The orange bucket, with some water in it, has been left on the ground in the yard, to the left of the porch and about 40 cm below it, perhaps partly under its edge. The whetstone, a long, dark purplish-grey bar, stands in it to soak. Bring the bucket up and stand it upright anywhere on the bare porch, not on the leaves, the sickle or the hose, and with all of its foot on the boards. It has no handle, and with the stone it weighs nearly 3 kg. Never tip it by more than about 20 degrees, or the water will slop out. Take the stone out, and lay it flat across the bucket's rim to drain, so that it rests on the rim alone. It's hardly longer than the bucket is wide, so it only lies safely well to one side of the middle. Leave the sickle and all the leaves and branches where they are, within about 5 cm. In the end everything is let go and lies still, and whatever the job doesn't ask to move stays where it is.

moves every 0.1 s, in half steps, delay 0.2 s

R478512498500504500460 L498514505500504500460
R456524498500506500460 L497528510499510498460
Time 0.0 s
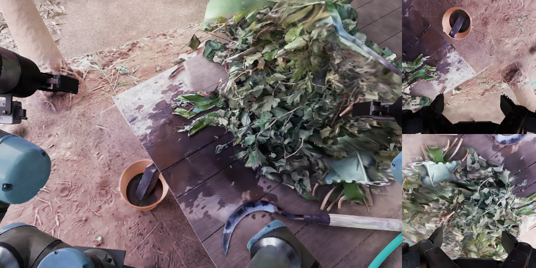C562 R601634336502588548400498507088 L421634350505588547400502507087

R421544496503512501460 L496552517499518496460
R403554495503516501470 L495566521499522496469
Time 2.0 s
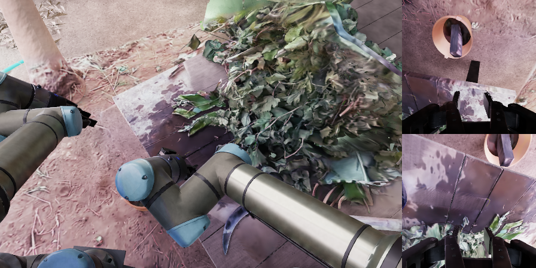C562 R492698328532583545426492567040 L414710372549585519440517578040

R384602500504528500500 L500604517500526496500
R387608503504530500500 L502606516500524496500
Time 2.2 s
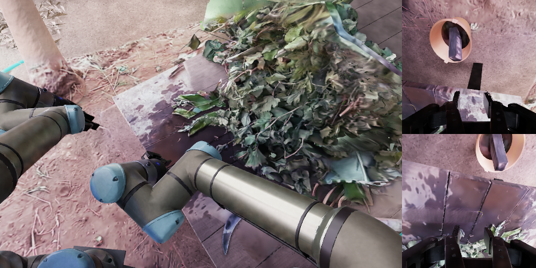C562 R480707328536583543433491573040 L414719374551585513448518583040

R397618506504532500500 L506610510499522496500
R404624507504534500500 L510614509498522494500
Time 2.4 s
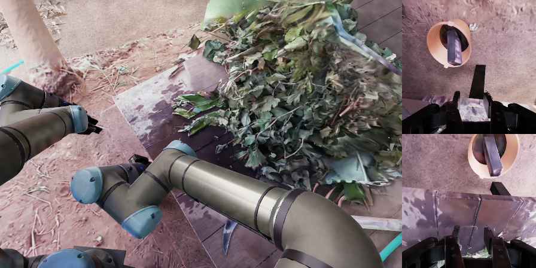C562 R470717329540582541440490579040 L414729375553584510455519587040

R417632508504532500500 L515616505499520496500
R422638509504532500500 L519618504500520496500
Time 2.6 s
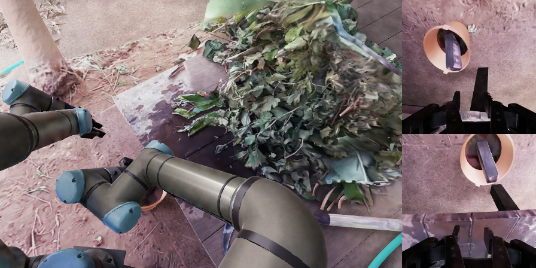C562 R463725329543582538447489584040 L414737376555584506460520589040

R435642504503530501500 L523618499499516498500
R442646499503528501500 L525618497499514496500
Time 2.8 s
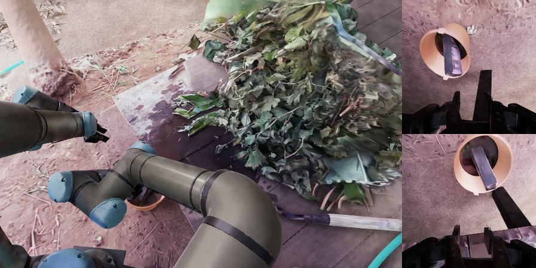C562 R453740330547581534458487590040 L416750376556583501467521592040

R454650488503522501500 L530616495499512498500
R458652480503520501500 L532616494499512498500
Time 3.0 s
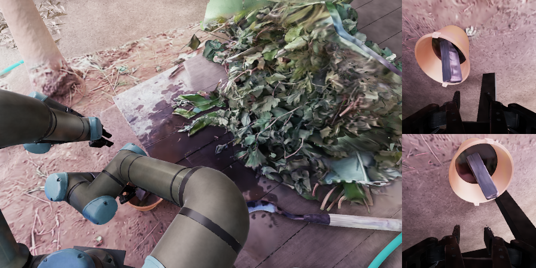C562 R448753331550581530467486593040 L418761376557582499472521593040

R466640468503514501500 L533604496499512498500
R470628462502510499500 L531594497499510498500
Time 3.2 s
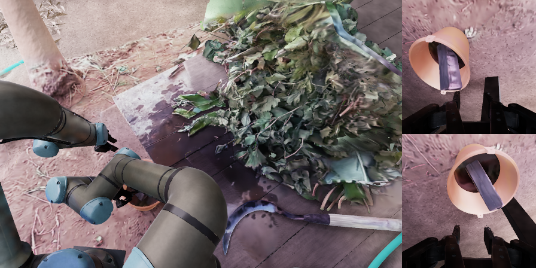C562 R444767329551581528473485595040 L421772375557582496475521595040

R481598462 L525570497501508497500
R485578467 L520554496
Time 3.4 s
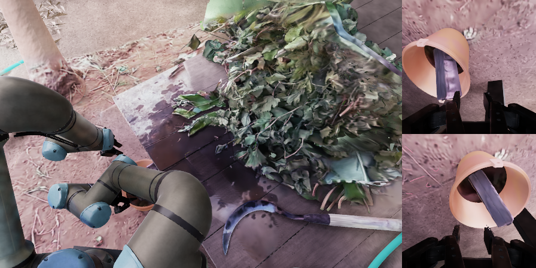C562 R442776327552581527476484596040 L423779375557582495478522595040

R493540481 L511528500
R495518491 L506512500
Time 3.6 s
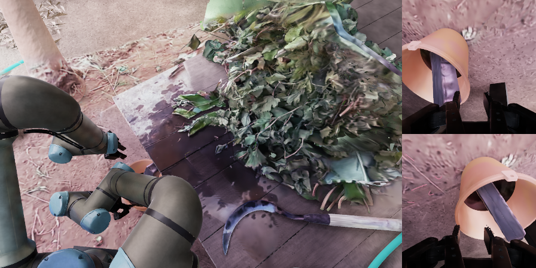C562 R440786323553581526477484596040 L425786375558581493481522596040

hold
hold
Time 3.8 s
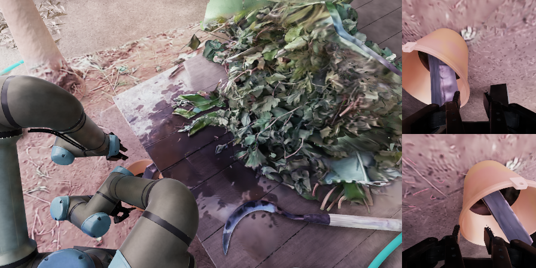C562 R439788322553581526477484596040 L426787375558581493481522596040

hold
hold
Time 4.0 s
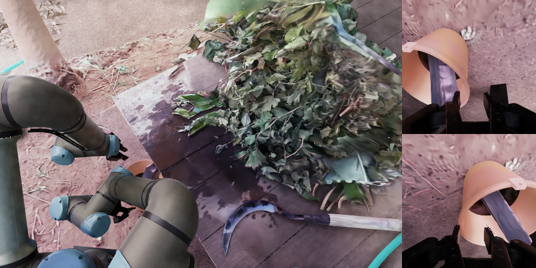C562 R439788322553581526477484596040 L426787375558581493481522596040

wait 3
R511520500501500502500 L516516496500502500500
R521538498501502502500 L531532492501504502500
R533556498500504504500 L545546489
R537558501500504504500 L547548488501504504500
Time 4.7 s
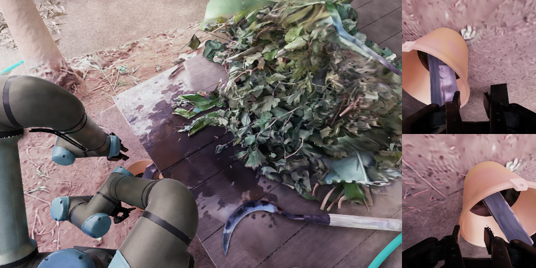C562 R440791321552581526477484596040 L429790374558581493482521596040

R536554503 L541546489
R530548506 L535542491
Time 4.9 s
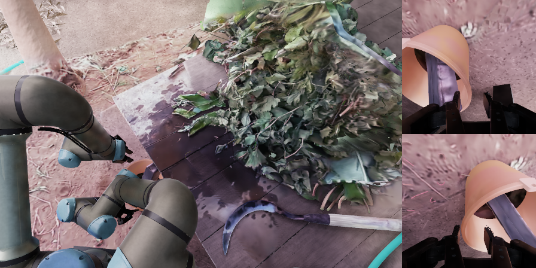C562 R444797321551582525479483596040 L433794373557582493482521596040

R529542508 L528540494
R530542510 L529542497
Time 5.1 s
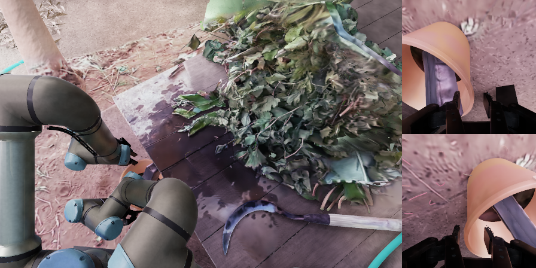C562 R446800321551582525479483596040 L436797372556582493483520596040

R530540510 L527540498
R528542511 L527540498
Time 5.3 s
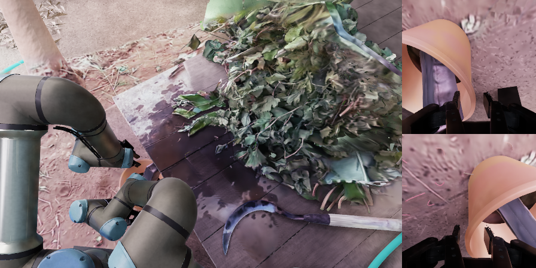C562 R449805322551582525479483596040 L439802372556582492483520596040

R518526508500502500460 L516524498500500500460
R510510505500502500460 L508510499500500500460
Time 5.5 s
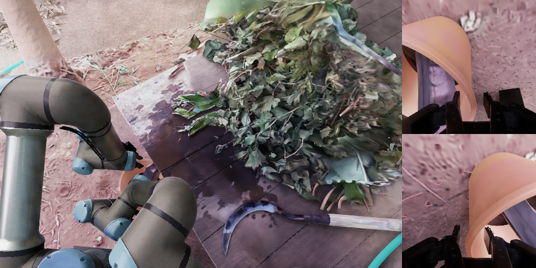C562 R451809323551582525479483596040 L442805371556582492483520596040

R503500501500500500461 L500500500500500500460
R503500501500500500478 L501500502500500500476
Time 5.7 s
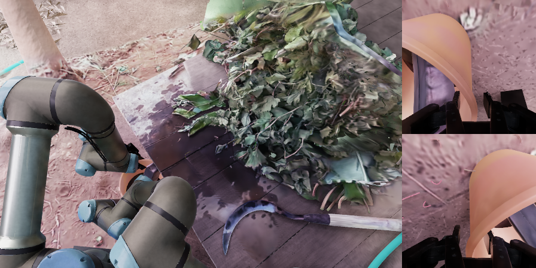C562 R452810323551582525480483596022 L443807371556582492483521596024

R501500497499500498491 L498500505500500500492
R501500497499500498491 L497496503500500500493
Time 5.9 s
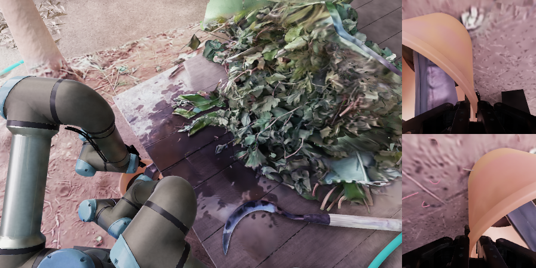C562 R452810324551582525480483596009 L443807371557582492483521596007

R501500497499500498491 L499496503500500500493
R503500497 L498496501503500501493
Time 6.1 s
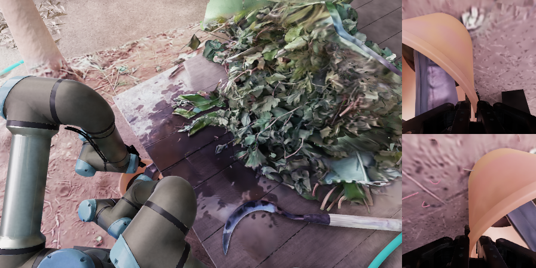C562 R452810324551582525480483596009 L443807371557582492483521596007

L499498503
L499498503
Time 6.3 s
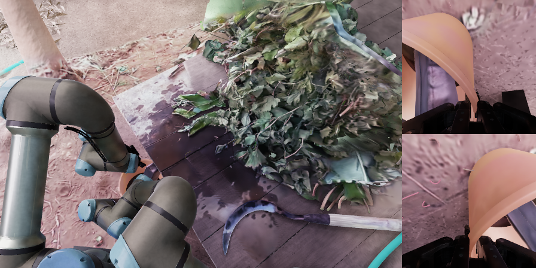C562 R452810324551582525480483596009 L443807370557582492483521596007

L500498504
L499498503
